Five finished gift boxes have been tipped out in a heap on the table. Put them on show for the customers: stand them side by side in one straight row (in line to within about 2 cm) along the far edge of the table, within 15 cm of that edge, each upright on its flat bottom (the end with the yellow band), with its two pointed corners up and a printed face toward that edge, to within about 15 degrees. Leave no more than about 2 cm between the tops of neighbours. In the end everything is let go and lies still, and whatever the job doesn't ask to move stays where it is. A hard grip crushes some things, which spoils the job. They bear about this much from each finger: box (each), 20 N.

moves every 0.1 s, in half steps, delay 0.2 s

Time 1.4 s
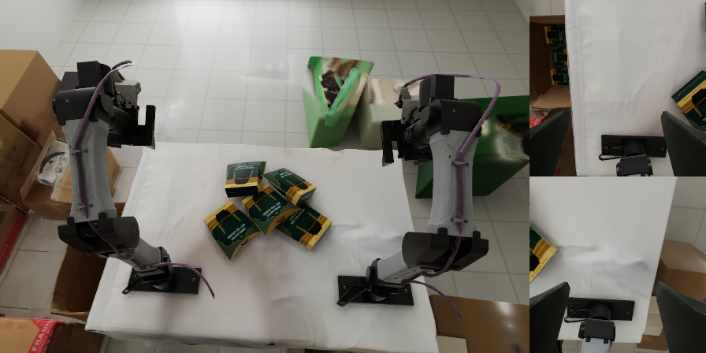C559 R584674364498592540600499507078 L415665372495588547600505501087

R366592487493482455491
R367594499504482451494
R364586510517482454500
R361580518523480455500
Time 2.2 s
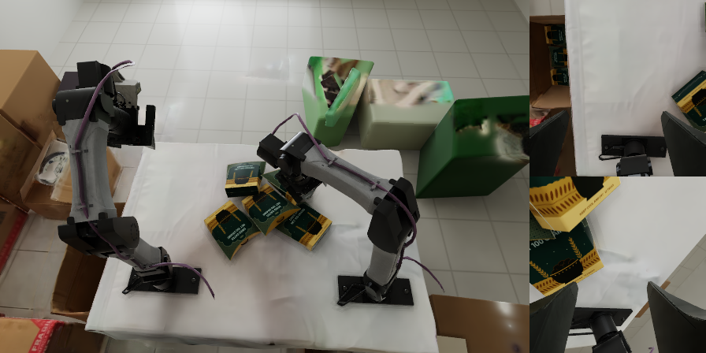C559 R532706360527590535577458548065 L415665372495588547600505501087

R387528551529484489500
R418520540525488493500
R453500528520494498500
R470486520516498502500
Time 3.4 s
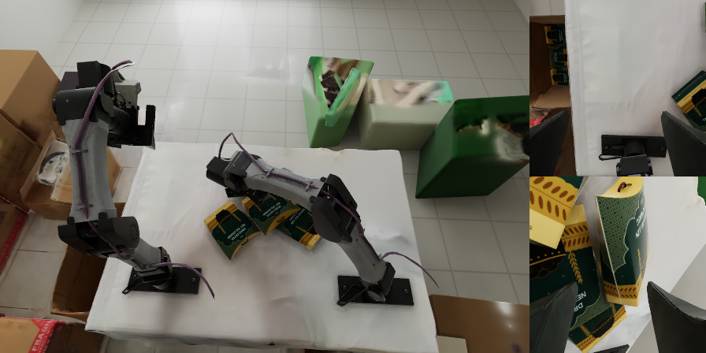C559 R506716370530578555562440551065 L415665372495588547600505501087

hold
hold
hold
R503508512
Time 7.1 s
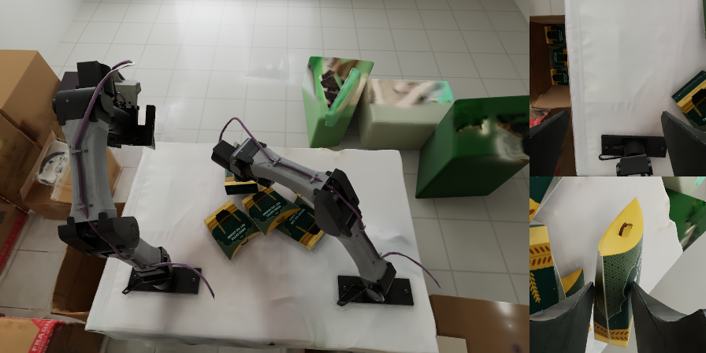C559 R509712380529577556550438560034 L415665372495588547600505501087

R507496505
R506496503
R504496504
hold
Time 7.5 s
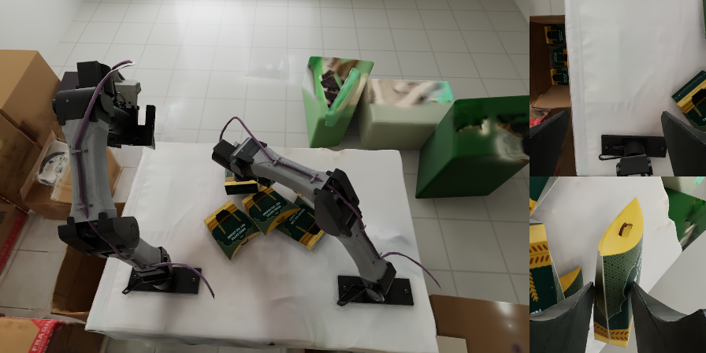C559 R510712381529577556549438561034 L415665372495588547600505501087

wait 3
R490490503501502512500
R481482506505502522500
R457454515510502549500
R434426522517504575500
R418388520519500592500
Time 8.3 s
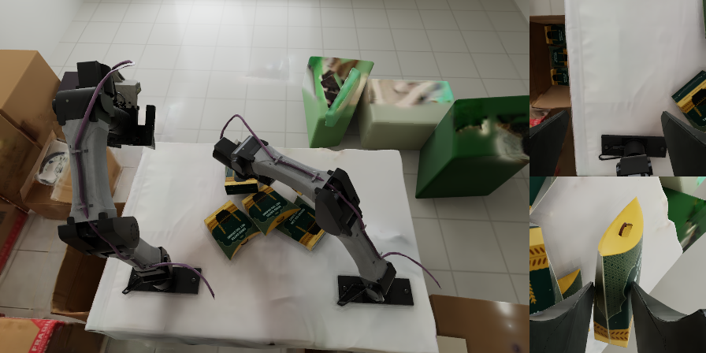C559 R508712382527578557552439559034 L415665372495588547600505501087

R413368516518498601500
R404378509514490603500
R398396504510482600500
R395420494505472594500
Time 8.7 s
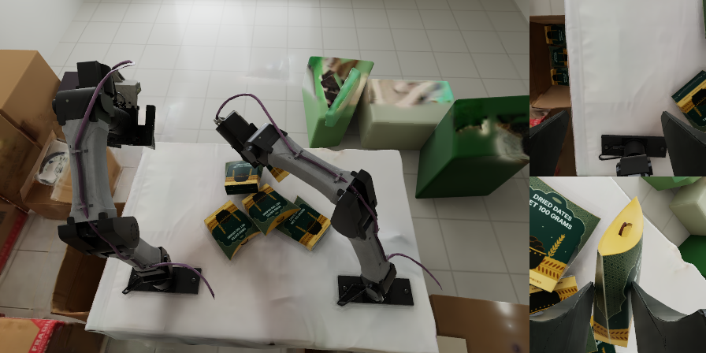C559 R493693390488571569577463551034 L415665372495588547600505501087

R392432486502464588500
R395454478501456580500
R396468474501450576500
R404496467498442567500
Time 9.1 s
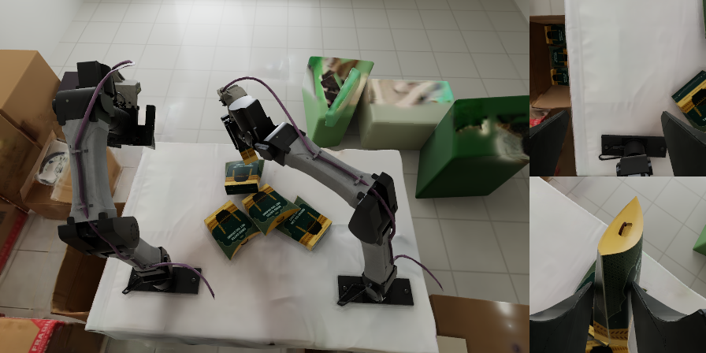C559 R476676396449544574582499557034 L415665372495588547600505501087

R407516460497438559500
R413546460498432551500
R413584464497426541500
R425636477497420527500
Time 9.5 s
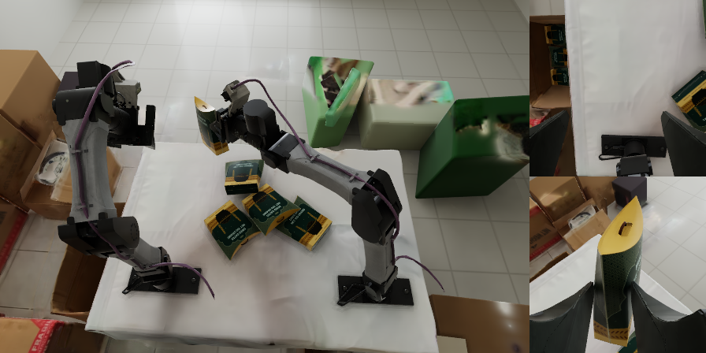C559 R460667397421508561561521576034 L415665372495588547600505501087

R434658486500416520500
R458656501508414513500
R475634511518414512500
R504600518527422507500
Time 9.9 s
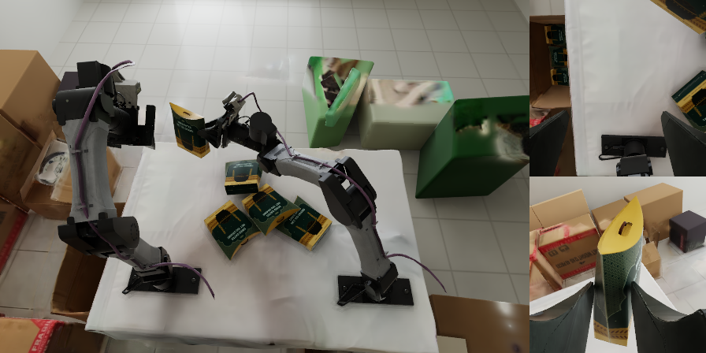C559 R449682400407485532528524593034 L415665372495588547600505501087

R526584517532428502500
R534576502530440497500
R537580490523452493500
R524570477513464490500
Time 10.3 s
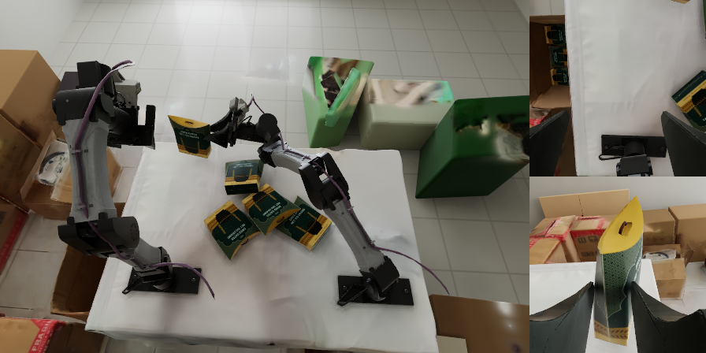C559 R450698410403475498496508600034 L415665372495588547600505501087

R511556473505474491500
R503536471501482492500
R499520476499486494500
R498516480500490496500
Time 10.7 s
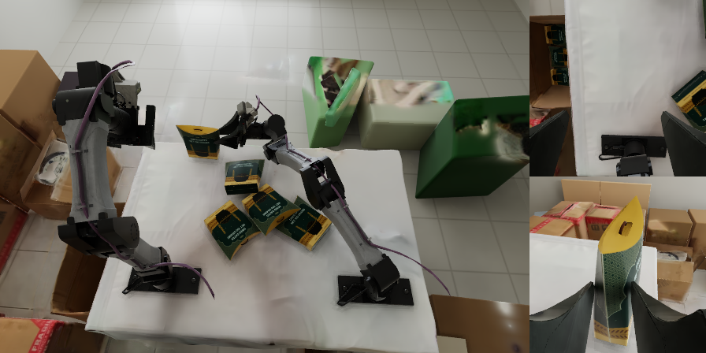C559 R454706411404477483483500598034 L415665372495588547600505501087

R496514482498492496500
R496516484498492496500
R496516484498492496500
R499514488498494498500
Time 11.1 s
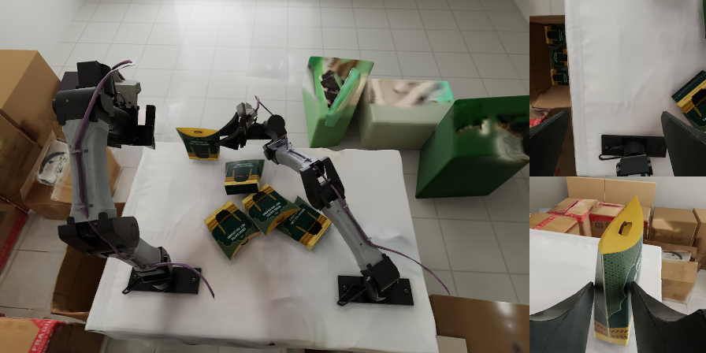C559 R454706410404478481480499598034 L415665372495588547600505501087

R497512492
R497510494
R498504496
R498498496
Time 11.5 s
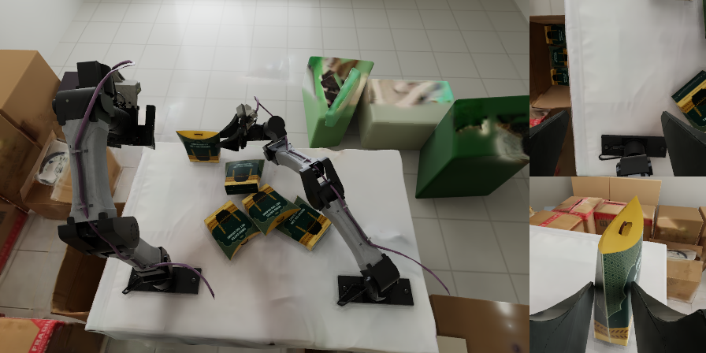C559 R455708409405479479478500598034 L415665372495588547600505501087

R498498498
hold
hold
hold
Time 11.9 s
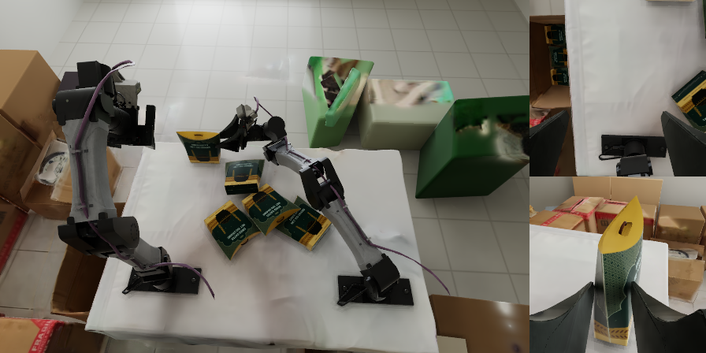C559 R455708409405479478478500598034 L415665372495588547600505501087

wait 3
R500502500
R502504500500500502500
R502510500
R502516502
R502516502
R502512502
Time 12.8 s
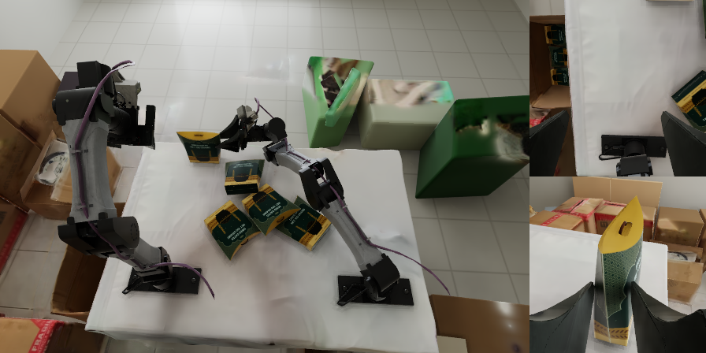C559 R455709408405478478478499597034 L415665372495588547600505501087

R502504502498500502528
R502502502498500502528
R502502504498502500518
R502504504
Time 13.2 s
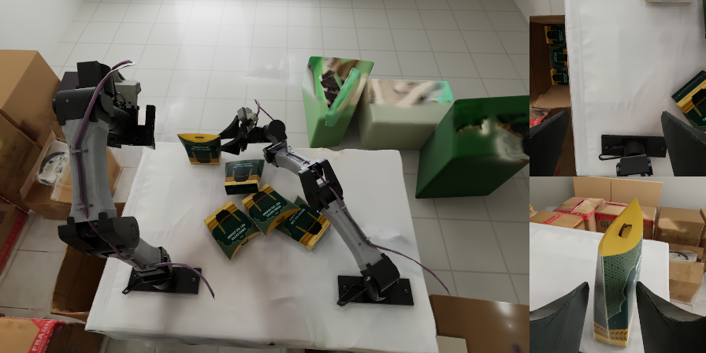C559 R455710408405477478477498597052 L415665372495588547600505501087

R502504504
R502504504
R504504504
R506502503
R521498504
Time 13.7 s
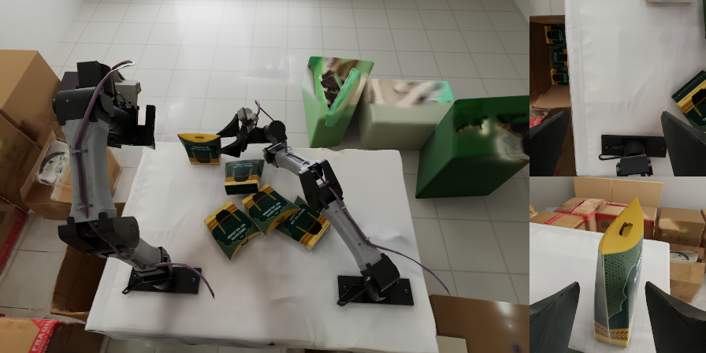C559 R455711408405477478477500597061 L415665372495588547600505501087

R535492504
R552482512492502497500
R565462521483504494500
R571432540462508486500
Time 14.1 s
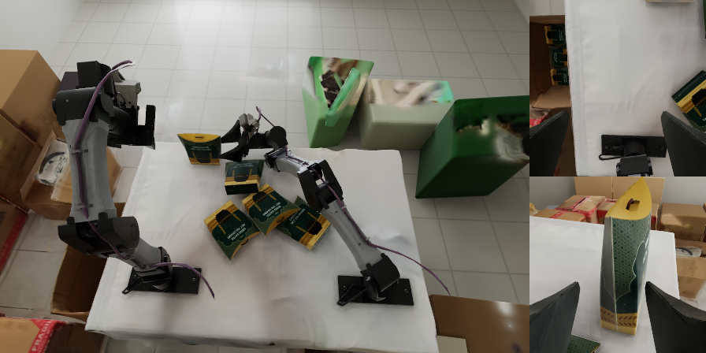C559 R456718407405478479478503597061 L415665372495588547600505501087

R570420550445512478500
R570420546433516474500
R573422540431520474500
R582438527429522474500
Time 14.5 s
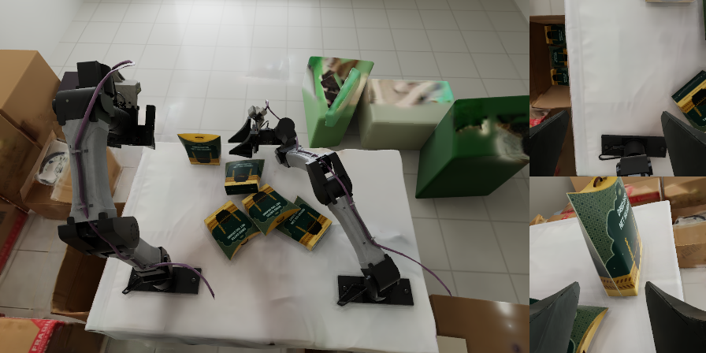C559 R466719413401487490486535593061 L415665372495588547600505501087

R589454518427524474500
R593470501427526474500
R593480489427526474500
R583484472427526474500
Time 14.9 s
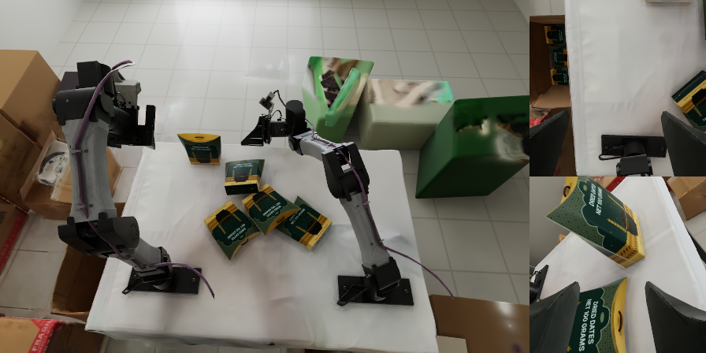C559 R479718417400507505508576564061 L415665372495588547600505501087

R574488463427524474500
R559496453426524472500
R546502446426524472500
R528508446432524470500
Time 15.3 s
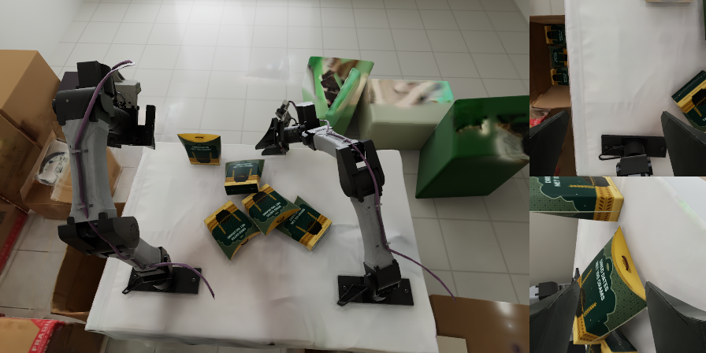C559 R492726411406532509533593516061 L415665372495588547600505501087

R516510448434524469500
R506500461453520475500
R499492472468516482500
R492480483485508492500
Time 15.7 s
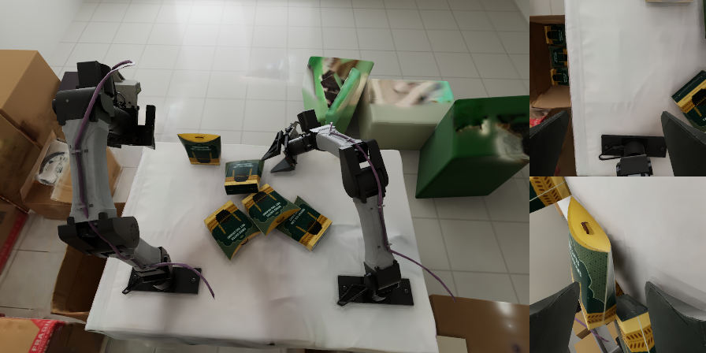C559 R499735400415553502551581471061 L415665372495588547600505501087

R492478487492504497500
R493476491
R493476489
R493476491
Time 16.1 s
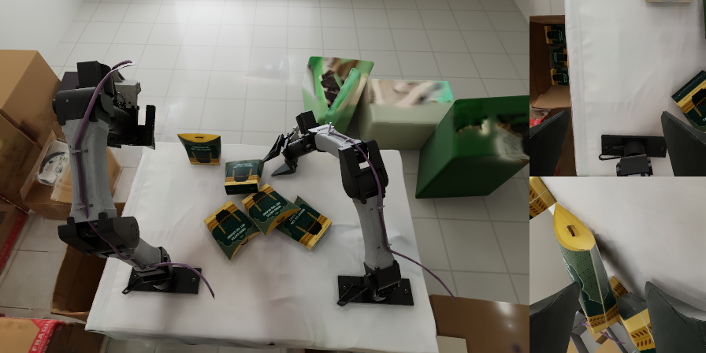C559 R500736399419559501554575461061 L415665372495588547600505501087

R495476489
R493476493
R495478495
R496480498
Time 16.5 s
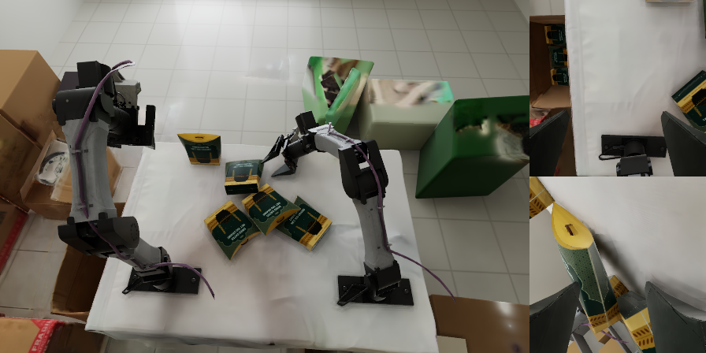C559 R500736397420560500554573459061 L415665372495588547600505501087

R498486500
R498492500
hold
hold
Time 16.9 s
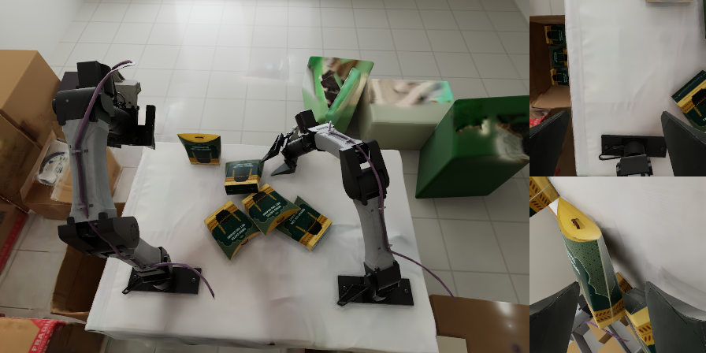C559 R499734397419559501554574460061 L415665372495588547600505501087

hold
hold
hold
hold
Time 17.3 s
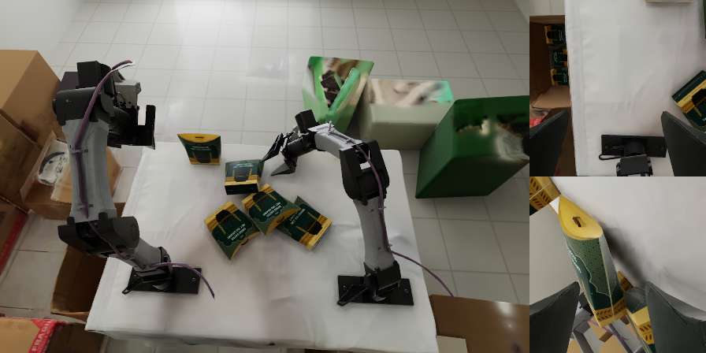C559 R499733397419559500554574460061 L415665372495588547600505501087

R487508506502498502500
R473514509503496506500
R457520511503496506500
R445528514499496506500
R443540511494498501500
R447548510492500499500
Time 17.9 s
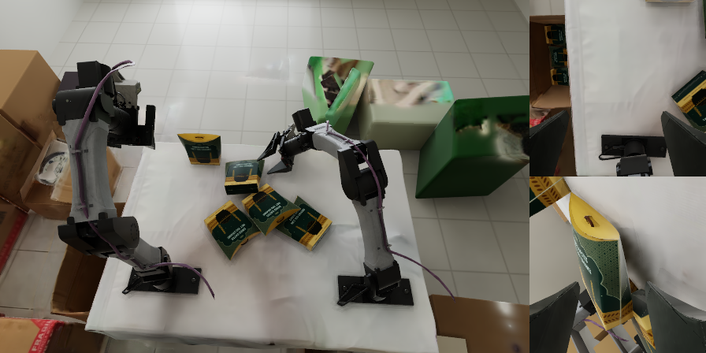C559 R495731398417556501552578464061 L415665372495588547600505501087

R455544511494502499500
R461540515496504496500
R478534515496506498495
R486532516496506500495
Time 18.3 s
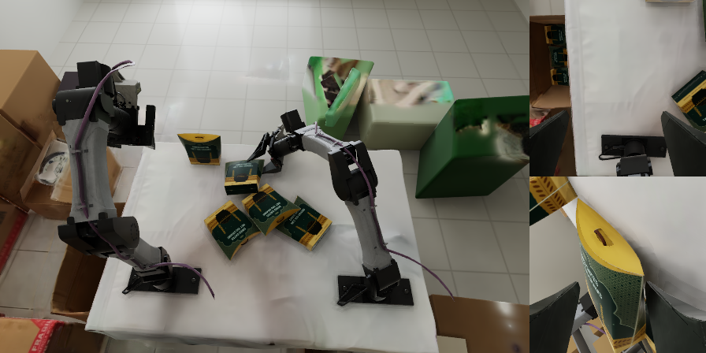C559 R486733398416554498551578464061 L415665372495588547600505501087

R494530515496508502491
R497530512495508505491
R501532506493508505491
R504530500489506505491
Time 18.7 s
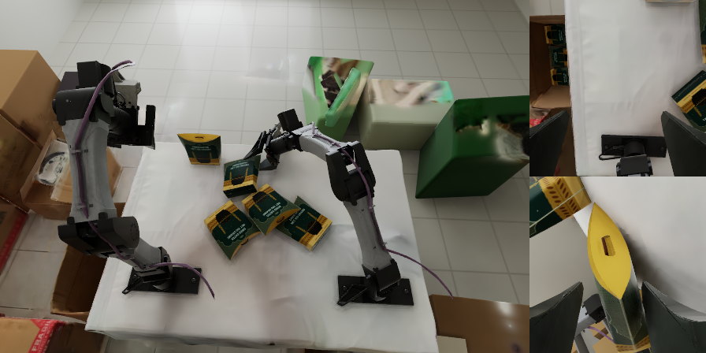C559 R483731400414551501548581466053 L415665372495588547600505501087

R506524499489506505491
R506516501491506507491
R508514501493504505491
R510510501492504503491
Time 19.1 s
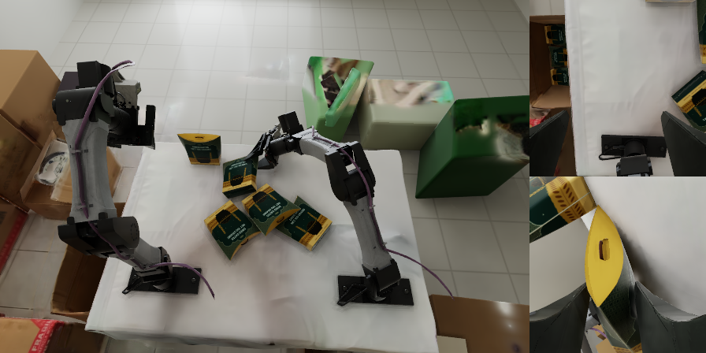C559 R482732401412547503543583465040 L415665372495588547600505501087

R510508503494504503495
R511508505496504502495
R511504507498504500495
R511500507498504500506
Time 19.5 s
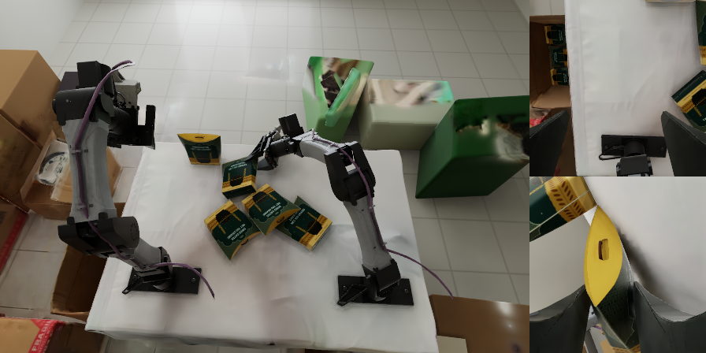C559 R482733400411545502542583463038 L415665372495588547600505501087

R513494507
R515488506
R529466505
R543444503
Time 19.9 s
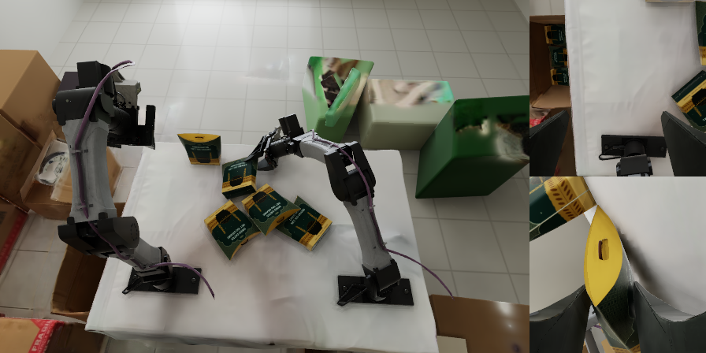C559 R482733400411545502541583463038 L415665372495588547600505501087

R549434504
R553434510506504503500
R539462510506502501500
R525488505
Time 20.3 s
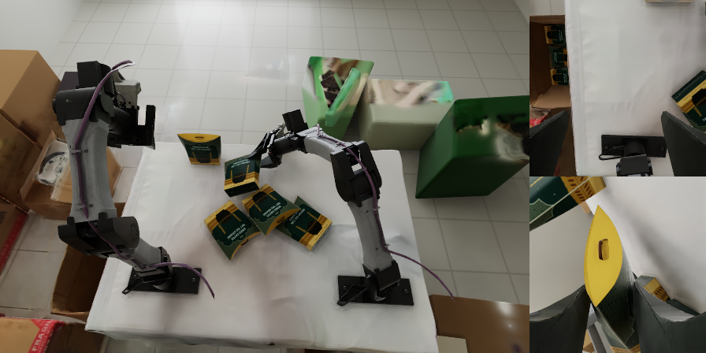C559 R486725398411545502541582460038 L415665372495588547600505501087

R515504504
R513506505
R513506507
R513506507
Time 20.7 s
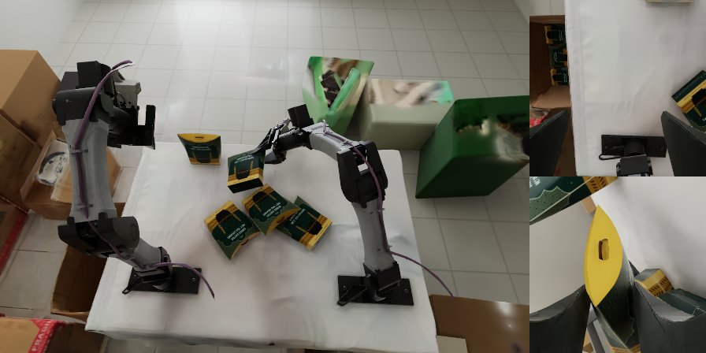C559 R488721399411545502541583461038 L415665372495588547600505501087

R511506507
R509504505
R504504502
R502504500
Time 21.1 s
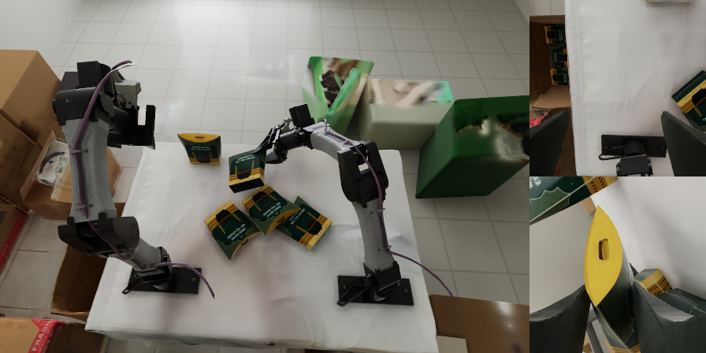C559 R489721399411545503541583462038 L415665372495588547600505501087

R500504498
R500504500
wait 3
R499494494508498503500 L511496491499508506495
R499486488519496506500 L522492479497516512495
R497466478542490511500 L544488461493538525491
R493436473562486517500 L560482449492554537491
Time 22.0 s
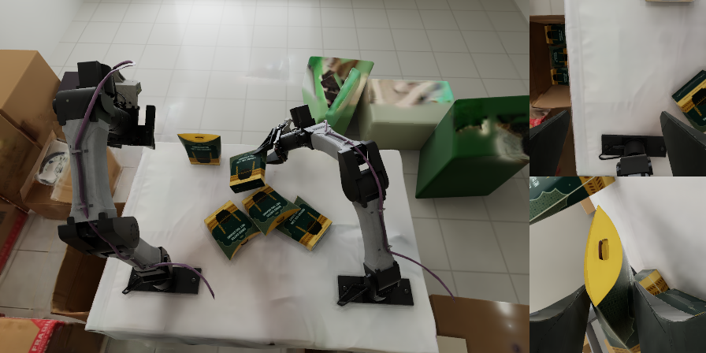C559 R490722399411545503540584463038 L416665372495588546600505500084

R493420477581484521500 L575490451493570547491
R492420485587482520500 L578502461496576553491
R492438497589482518500 L578528465493576557491
R491454509588482516500 L576550465487572560495
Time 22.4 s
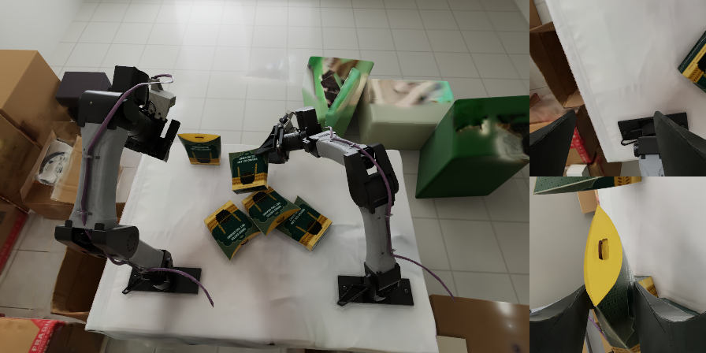C559 R490714398406533512533594495038 L430665364496591542592520467071

R492466521588484514500 L583560472493570559500
R496470531590486512500 L590562479502568556500
R498480538592488511500 L609570487516564549500
R499496542592490509500 L621574488525562541500
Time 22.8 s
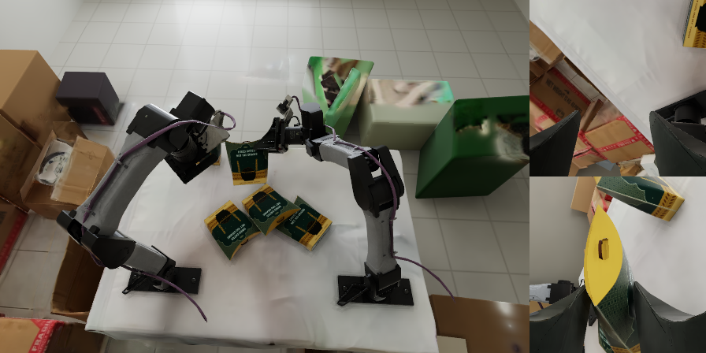C559 R489704401402515516521587544038 L449673357489591540560538429065

R505522542588494508500 L624578474532558533500
R507544541583496506500 L620578462535554526500
R503558530565498505500 L610582445538550518500
R498566518548500500500 L605584435542546511500
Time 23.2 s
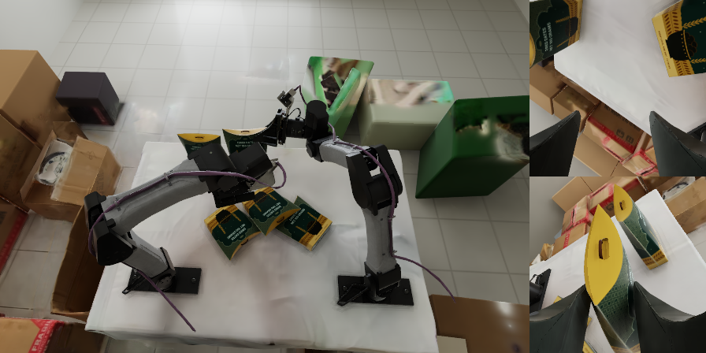C559 R489696406401497513510552585038 L473688351493584554521554418065

R495566511526502499500 L588588423543540503500
R493558509512502499500 L577590417544538495500
R493544507 L553590421545530487500
R493536507 L536586427546522481500
